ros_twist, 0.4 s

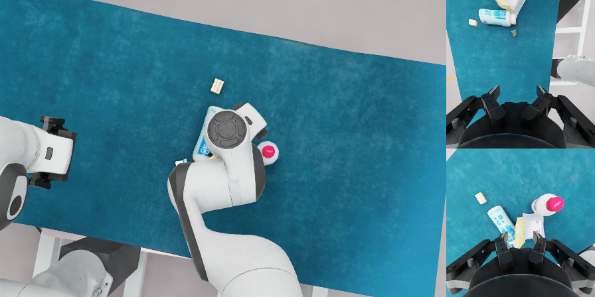R 411 -110 155, 0 -1 -100, -65 -76 1, 60. L 327 246 306, 1 0 -100, -100 3 -1, 85. Camera 317 -118 1198, 9 2 -100, 15 -99 0

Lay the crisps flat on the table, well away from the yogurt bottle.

right_twist: {linear: {x: 0.001, y: 0.001, z: 0.000}, angular: {x: 0.00, y: 0.00, z: 0.00}}
right_gripper: {position: 0.060}
left_twist: {linear: {x: 0.000, y: 0.000, z: 0.000}, angular: {x: 0.00, y: 0.00, z: 0.00}}
left_gripper: {position: 0.085}
